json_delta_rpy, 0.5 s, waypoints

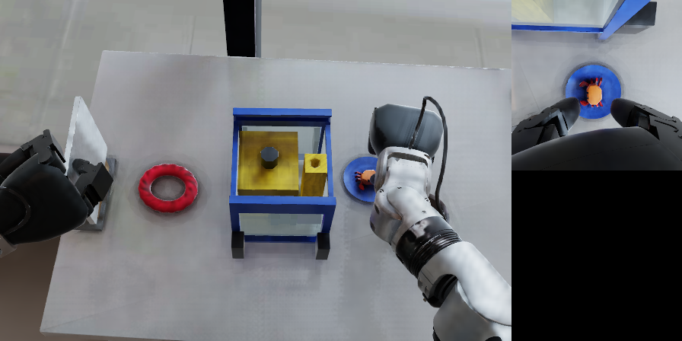R 420 -151 51, 8 13 -99, 100 1 8, 30, tips -16 66 129, -17 103 122, -50 42 51. L 357 224 153, 91 3 -41, 7 -99 9, 7, tips -8 69 118, -4 85 120, 41 35 57. Camera 6 4 773, 49 1 -87, 1 -100 -1

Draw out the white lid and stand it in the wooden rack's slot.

{"right": {"position": {"x": 0.4, "y": 5.0, "z": 0.3}, "rotation": {"roll": 0.1, "pitch": -0.2, "yaw": 0.9}, "grip": 0.36, "thumb": {"thumb_x": 0.1, "thumb_y": 0.3, "thumb_z": -0.1}, "index": {"index_x": -0.1, "index_y": 0.2, "index_z": 0.1}}, "left": {"position": {"x": 4.0, "y": 13.9, "z": -3.9}, "rotation": {"roll": 9.5, "pitch": -1.6, "yaw": 0.6}, "grip": 0.00, "thumb": {"thumb_x": 0.2, "thumb_y": -0.8, "thumb_z": 0.3}}}
